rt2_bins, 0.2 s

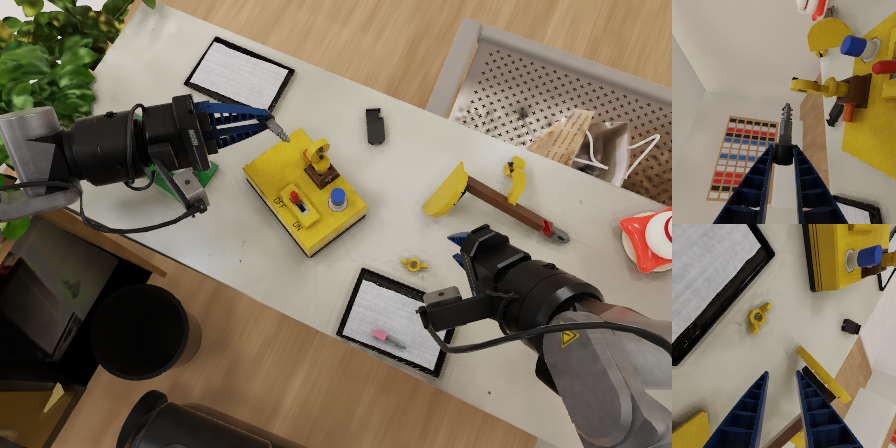R 448 -257 74, 39 46 -80, 56 57 60, 27. L 502 57 144, 56 -82 -8, -21 -5 -98, 20. Camera 228 -157 758, 27 10 -96, 35 -94 0

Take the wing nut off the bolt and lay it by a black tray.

0 145 115 129 169 124 76 190 140 116 117 131 122 117 255
